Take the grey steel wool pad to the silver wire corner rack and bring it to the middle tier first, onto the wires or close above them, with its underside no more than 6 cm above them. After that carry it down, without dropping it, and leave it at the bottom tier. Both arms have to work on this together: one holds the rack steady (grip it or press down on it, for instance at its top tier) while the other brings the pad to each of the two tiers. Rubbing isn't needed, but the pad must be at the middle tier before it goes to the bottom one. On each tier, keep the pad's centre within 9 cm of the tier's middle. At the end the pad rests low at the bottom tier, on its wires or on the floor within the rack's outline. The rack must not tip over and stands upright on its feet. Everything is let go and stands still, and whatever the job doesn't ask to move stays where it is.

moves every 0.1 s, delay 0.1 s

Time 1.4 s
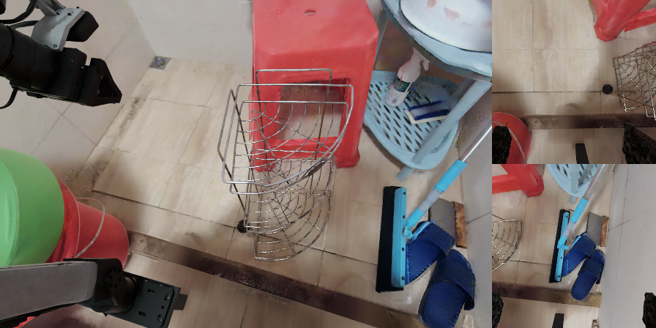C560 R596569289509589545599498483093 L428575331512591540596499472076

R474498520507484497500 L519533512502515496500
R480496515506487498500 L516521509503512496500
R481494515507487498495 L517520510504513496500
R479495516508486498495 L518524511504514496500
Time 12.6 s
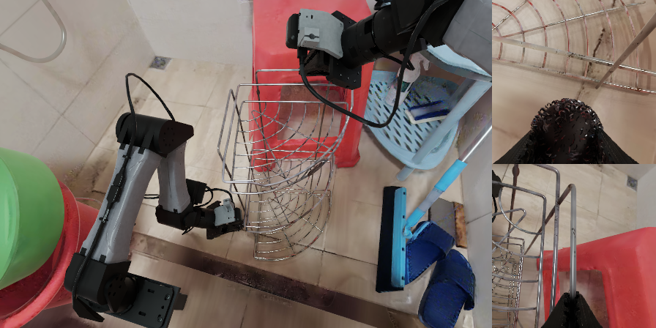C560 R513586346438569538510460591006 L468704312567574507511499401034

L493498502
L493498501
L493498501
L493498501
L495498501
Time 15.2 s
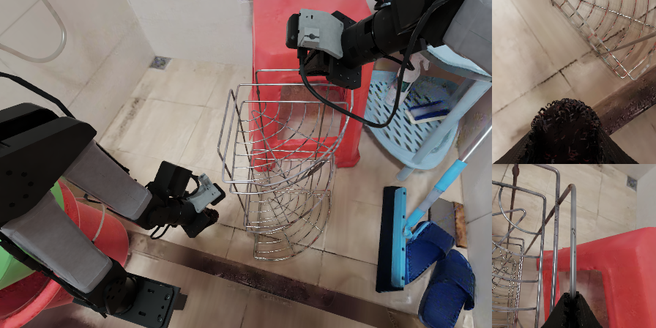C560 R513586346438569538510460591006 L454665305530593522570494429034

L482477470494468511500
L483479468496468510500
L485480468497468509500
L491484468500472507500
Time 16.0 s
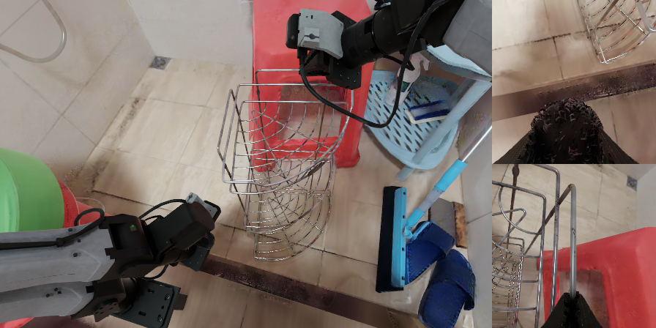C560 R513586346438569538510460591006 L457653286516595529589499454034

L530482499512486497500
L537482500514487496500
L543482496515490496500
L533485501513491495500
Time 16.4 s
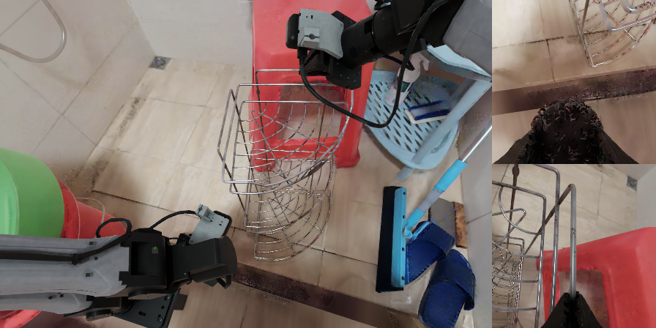C560 R513586346438569538510460591006 L467649280513592537591503459034

L533485502514490494500
L536486500516490494500
L546486495519492494500
L551483498522491492500
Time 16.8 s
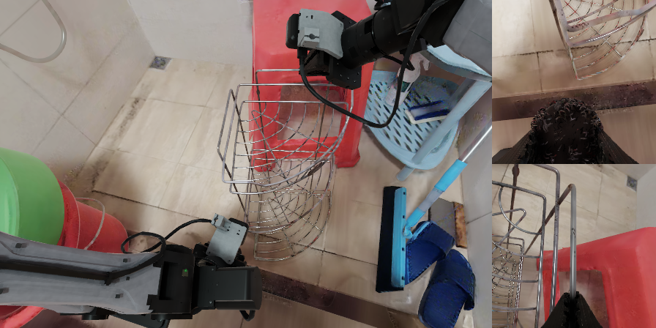C560 R513586346438569538510460591006 L475648278514588545593504463034

L548481503525489491500
L535483507522489493500
L531482512524489493500
L531481516526488493500
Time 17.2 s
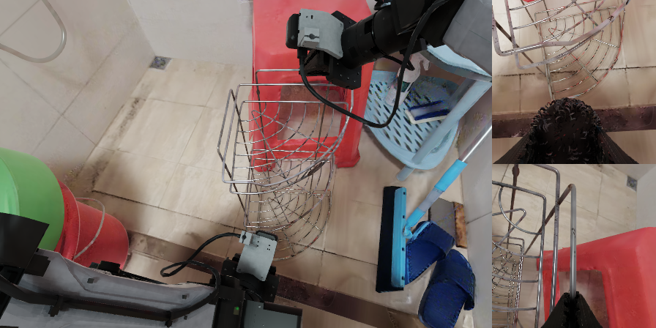C560 R513586346438569538510460591006 L489645276515579559595504470034

L535481520529488494500
L536480523530487493500
L532482530531486494500
L528484536530485495500
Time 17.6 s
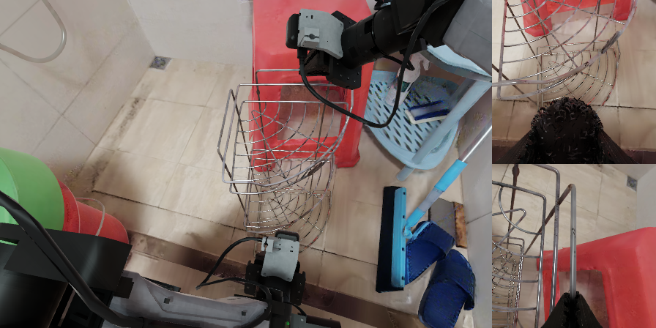C560 R513586346438569538510460591006 L502642281510562577599504484034

L520490544527484496500
L513494550524482497500
L507495544520485499500
L503500541515486500500
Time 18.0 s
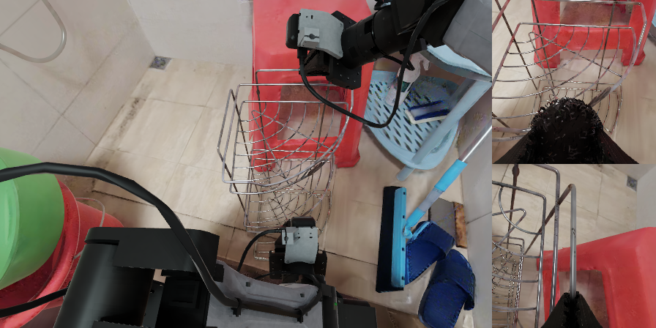C560 R513586346438569538510460591006 L508642292498549587600502501034

L498505539511486500500
L496509540508486501500
L492512542504484501500
L489514540500483501500
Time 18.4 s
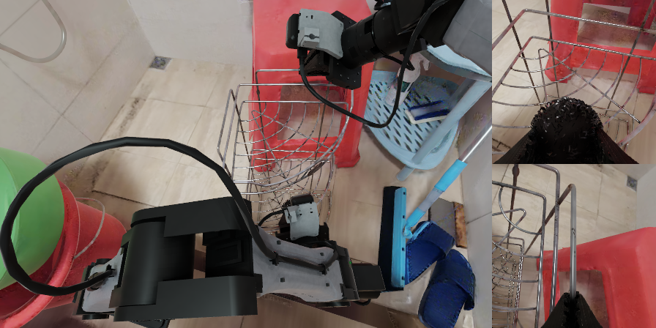C560 R513586346438569538510460591006 L508645304484546588598499518034

L489510530497485501500
L489509519494487501500
L492507506495492503500
L495507500498496504500
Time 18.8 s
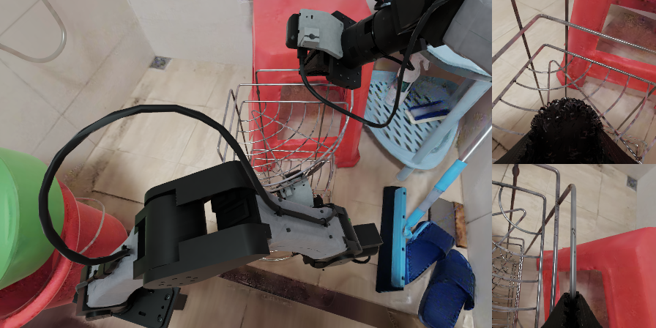C560 R513586346438569538510460591006 L505647314472551582594497534034

L496506499500498505500
L496507499501499505500
L497506500502500505500
L498506500502500504500
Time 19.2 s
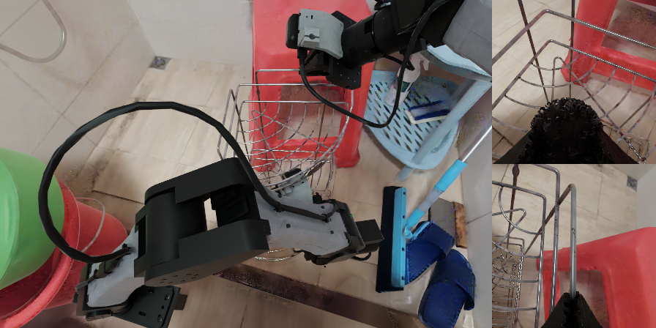C560 R513586346438569538510460591006 L504647314470553580593498536034

L501499488504504504500
L505491476505509503500
L509484465506514502500
L509481457506517502500
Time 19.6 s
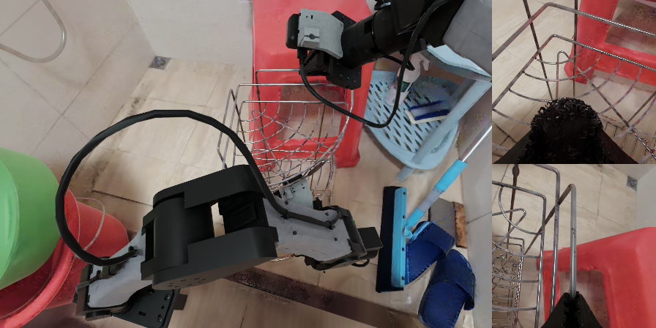C560 R513586346438569538510460591006 L505649309472551581595502532034

L508477460506516500500
L510473462505515497500
L510472462504515496500
L509475460503516496500
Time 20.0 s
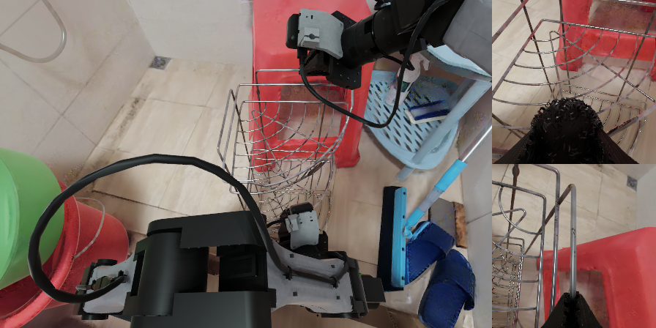C560 R513586346438569538510460591006 L507647296483549585598504517034

L508491463502515496500
L508506467501513496500
L510516473501511495500
L510527483500508495500
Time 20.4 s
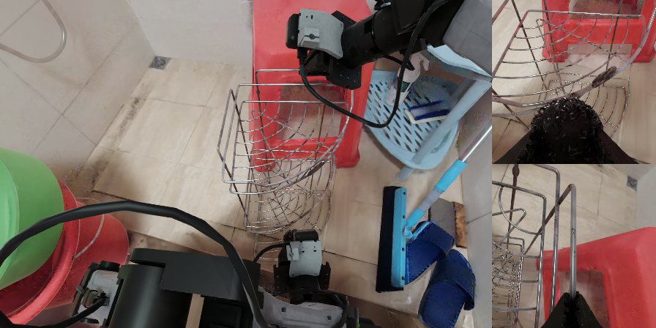C560 R513586346438569538510460591006 L508647285495550587600504504034

L507539491501505497500
L503548497501503499500
L504549498
L508546497500502497500
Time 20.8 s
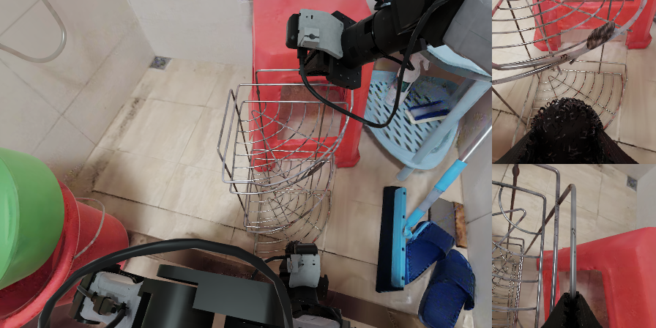C560 R513586346438569538510460591006 L508659282497550587600504500034

L512544496500502495500
L514543496500502494500
L512544497500502494500
L511544497500502495500
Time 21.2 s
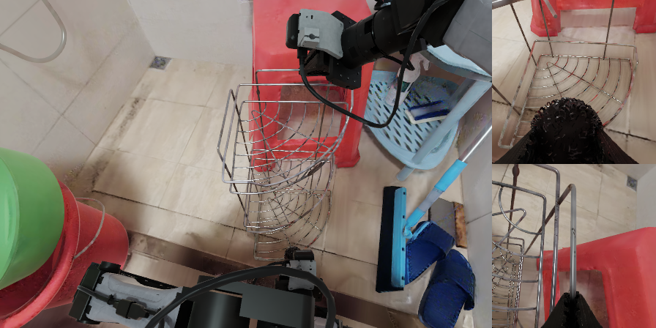C560 R513586346438569538510460591006 L508674282497550587600505501034

L510544501499500495500
L510543506499499495500
L509542509499497496500
L507536521499493496500
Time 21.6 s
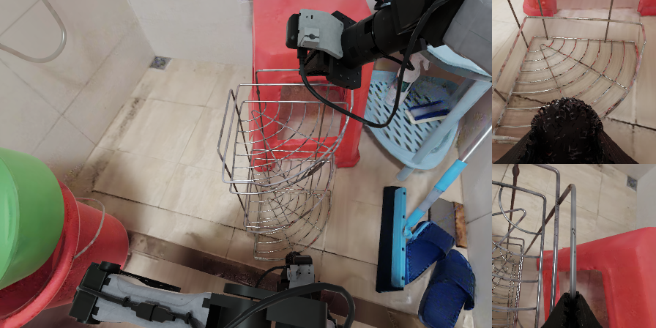C560 R513586346438569538510460591006 L509688282497550587600503501034

L505531531498490497500
L502525537498487497500
L500522539497486497500
L497520539497486498500
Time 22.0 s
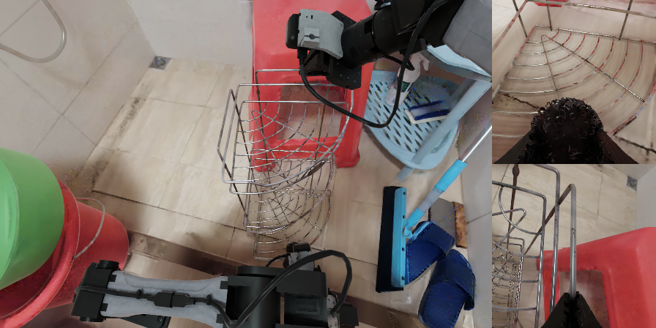C560 R513586346438569538510460591006 L510698292488551585599500513034

L492518537496486500500
L488519536495486501500
L486519533495486502500
L485518528495488502500
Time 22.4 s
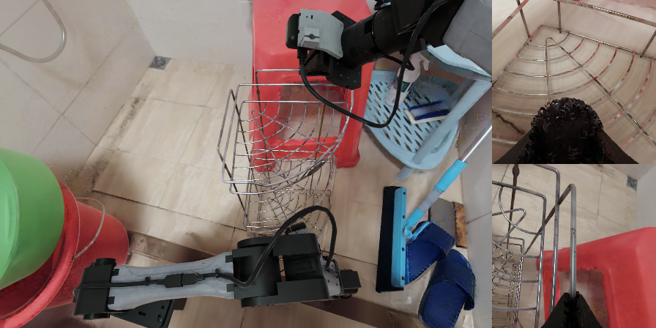C560 R513586346438569538510460591006 L509705306475555580595498532034

L487515520496491502500
L488514513495493501500
L491514508495494501500
L493514507495495500500
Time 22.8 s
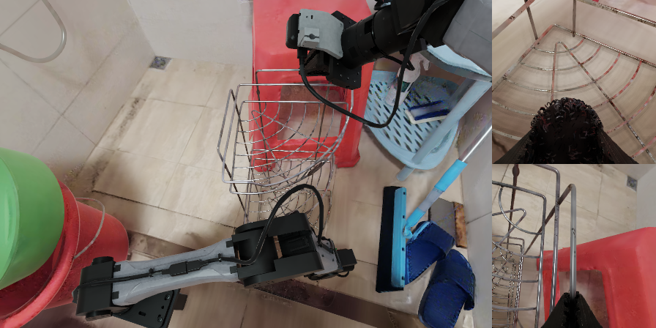C560 R513586346438569538510460591006 L507708312468558575592499540034

L493514506496495500500
L492512505496496500500
L493511505497497500500
L493510504497497501500
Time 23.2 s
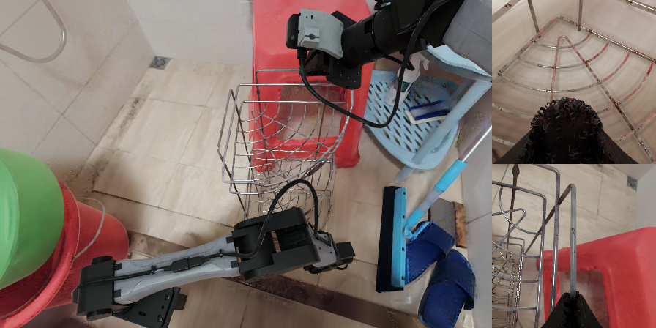C560 R513586346438569538510460591006 L506712314466561572590499544034

L495511505497497500500
L495510504497497500500
L494507503497498501500
L495505501
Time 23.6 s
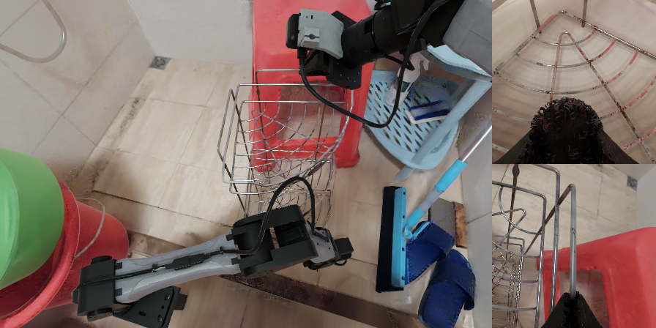C560 R513586346438569538510460591006 L505714316464562569588499547034

L496503500
L496503500
L496503500
L496503500
L496503500
L497502500
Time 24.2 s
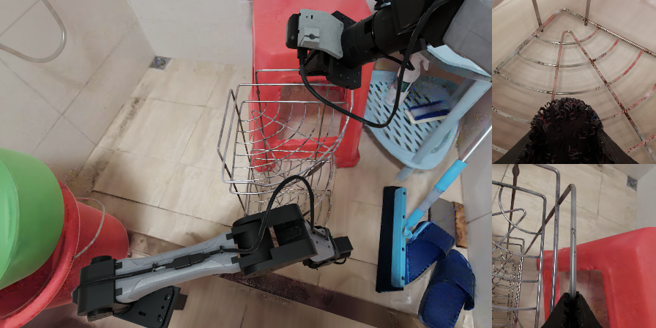C560 R513586346438569538510460591006 L505715316463563568588500547034

L498501500
hold
hold
hold
L500500500500500500532
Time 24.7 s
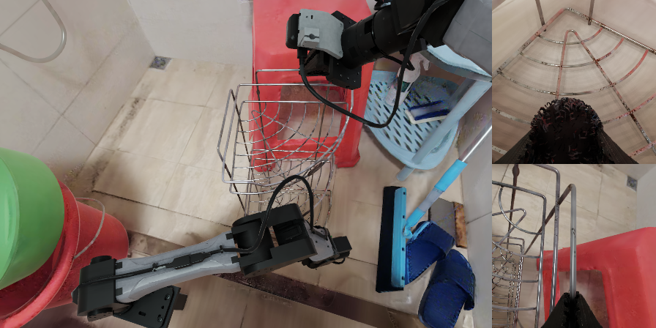C560 R513586346438569538510460591006 L504715316463563568588500548034

L500500500500500500532
L500500500500500500520
hold
hold
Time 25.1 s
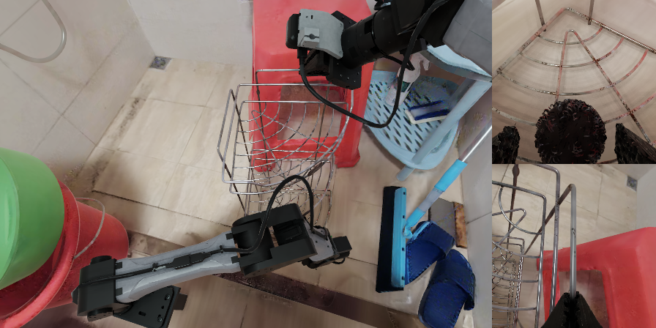C560 R513586346438569538510460591006 L504715316463563568588501547065

hold
L500494500501500501500
L500488501
L502480496504503502500
L506473492506506502500
L515465483509511502500
L530458476512516499500
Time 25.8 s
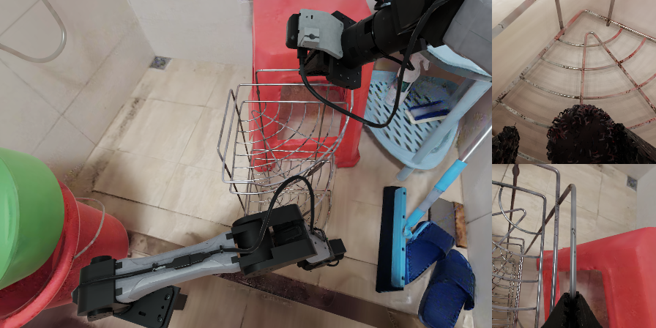C560 R513586346438569538510460591006 L498715314459561568588507546065

R500500500500500500540 L539456468512519496500
R500500500500500500540 L539458465511519495500
R500498502501500501528 L536463469510516494500
R501495505502500501506 L534466468508515492500
